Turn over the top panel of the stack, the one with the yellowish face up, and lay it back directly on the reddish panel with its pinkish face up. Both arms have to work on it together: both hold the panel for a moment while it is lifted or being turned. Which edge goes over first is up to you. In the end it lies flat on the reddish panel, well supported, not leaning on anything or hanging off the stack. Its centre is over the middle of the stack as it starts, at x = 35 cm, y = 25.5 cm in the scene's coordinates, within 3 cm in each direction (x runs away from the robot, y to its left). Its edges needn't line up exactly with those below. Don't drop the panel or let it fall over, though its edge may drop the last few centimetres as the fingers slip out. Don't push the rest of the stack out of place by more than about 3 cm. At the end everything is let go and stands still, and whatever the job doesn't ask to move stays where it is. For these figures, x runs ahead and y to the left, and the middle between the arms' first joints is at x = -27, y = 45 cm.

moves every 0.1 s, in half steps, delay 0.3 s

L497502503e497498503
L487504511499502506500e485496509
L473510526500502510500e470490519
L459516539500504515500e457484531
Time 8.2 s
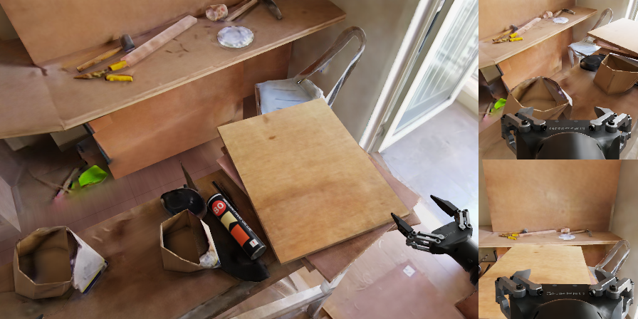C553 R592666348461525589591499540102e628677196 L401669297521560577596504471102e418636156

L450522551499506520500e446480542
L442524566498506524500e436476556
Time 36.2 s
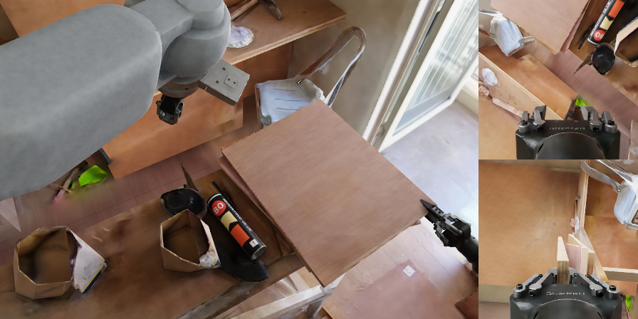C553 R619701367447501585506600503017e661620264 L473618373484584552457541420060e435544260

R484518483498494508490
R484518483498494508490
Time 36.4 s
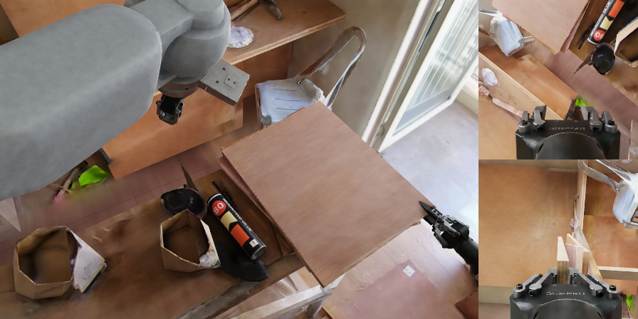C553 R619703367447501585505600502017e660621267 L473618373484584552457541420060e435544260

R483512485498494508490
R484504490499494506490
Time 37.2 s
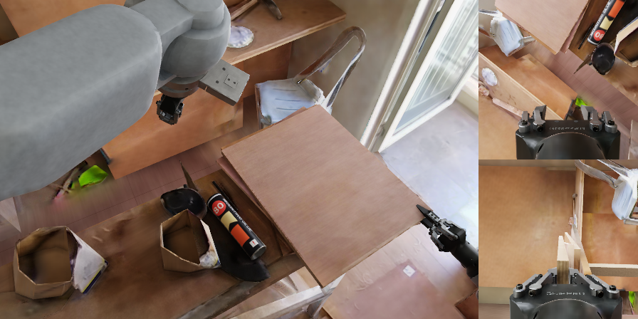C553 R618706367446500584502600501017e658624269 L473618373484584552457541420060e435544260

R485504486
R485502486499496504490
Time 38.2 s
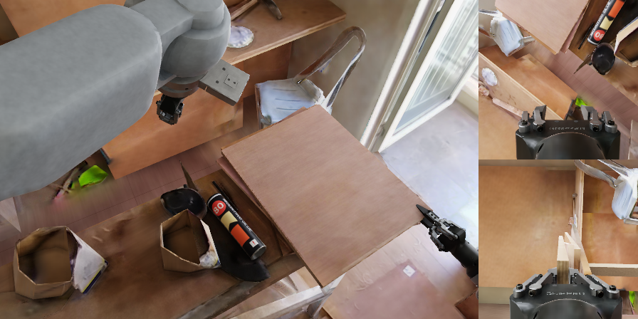C553 R618706367446500584501600501017e658624269 L473618373484584552457541420060e435544260

R485502486499494504490
R487504486
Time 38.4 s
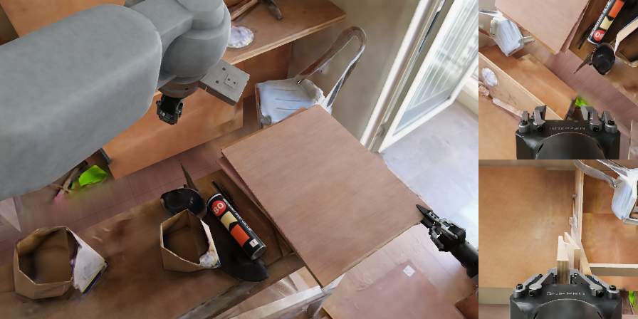C553 R618706367446500584501600501017e658624269 L473618373484584552457541420060e435544260

R487504486
R487502486
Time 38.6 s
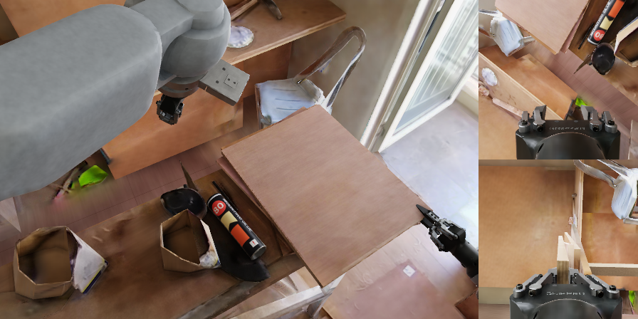C553 R618706367446500584501600501017e658624269 L473618373484584552457541420060e435544260

R487502486497496503537
R487504486497496503537
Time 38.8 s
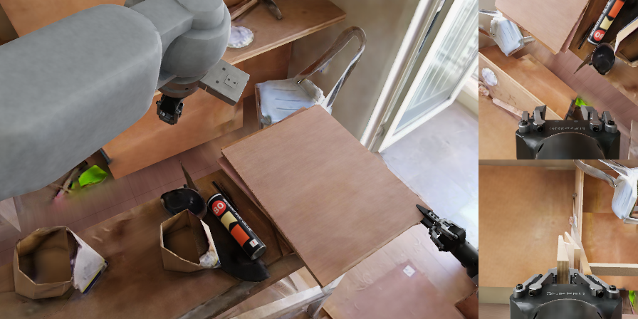C553 R618706367446500584501600501017e658624269 L473618373484584552457541420060e435544260

R487504484499496504531
R487510484498496501512
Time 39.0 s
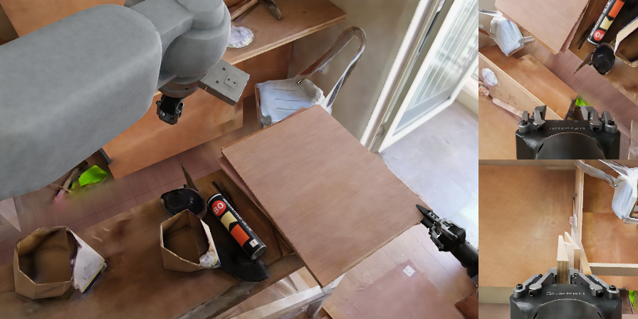C553 R618706367446500584501600501020e658624269 L473618373484584552457541420060e435544260

R487518484494496500500
R489518485494496500500
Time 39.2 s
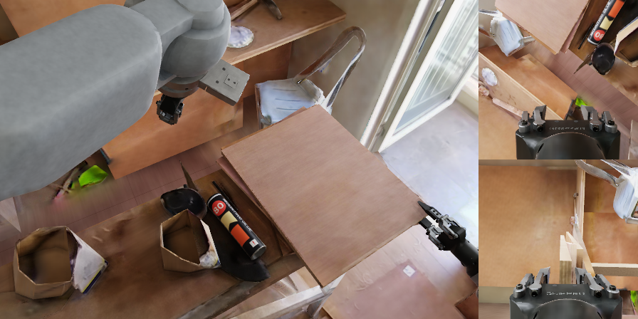C553 R618705367446499584500600502045e658624269 L473618373484584552457541420060e435544260

R487518484494496500500
R487520484494496500500
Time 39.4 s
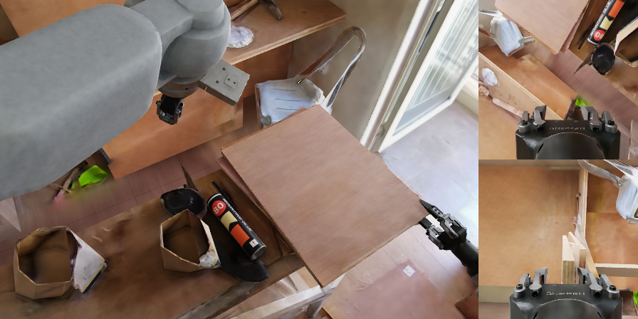C553 R618704367446498584500600503049e658624269 L473618373484584552457541420060e435544260

R497518470496496501500
R506518458496496501500
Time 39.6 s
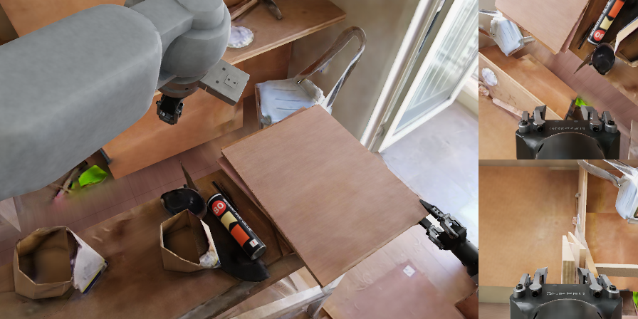C553 R618704367446498584500600503050e659623269 L473618373484584552457541420060e435544260

R520514437494496500500
R527506433495496503500
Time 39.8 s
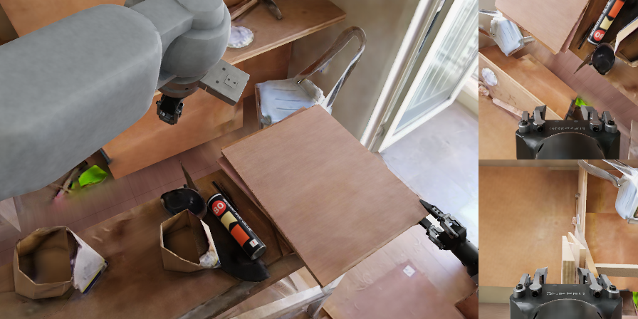C553 R618704367446498584500600503050e659623269 L473618373484584552457541420060e435544260

R523502442497498503500
R518476447
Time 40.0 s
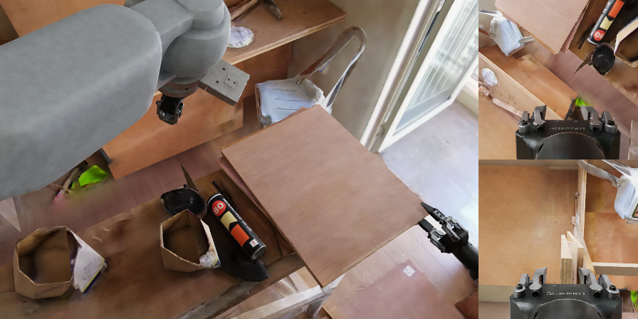C553 R619705364445499584502600502052e659623267 L473618373484584552457541420060e435544260

R521444441497496503500e526474381
R517458459499498506500
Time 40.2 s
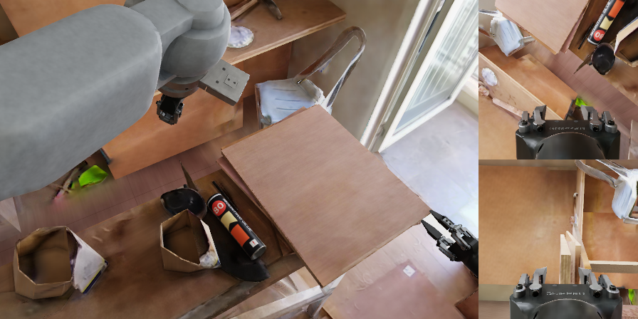C553 R623705359445500584502600501052e661622262 L473618373484584552457541420060e435544260

R502482482500500506500
R484500488499496506500
